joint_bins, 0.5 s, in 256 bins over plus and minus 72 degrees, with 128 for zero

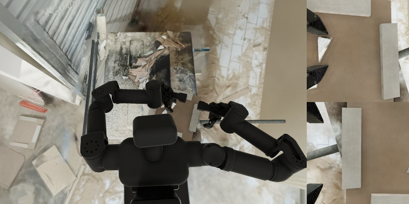R joints 82 -73 -64 -153 -18 59 52, 237 -331 37, 5 16 -98, 95 -30 0, 108. L joints -69 11 -85 -111 17 74 -53, 314 -130 22, -12 -32 -94, -94 33 1, 62. Camera -17 -7 1164, 30 0 -95, -2 -100 -1

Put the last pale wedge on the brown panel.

128 128 128 128 128 128 128 255 121 139 134 120 132 130 121 148
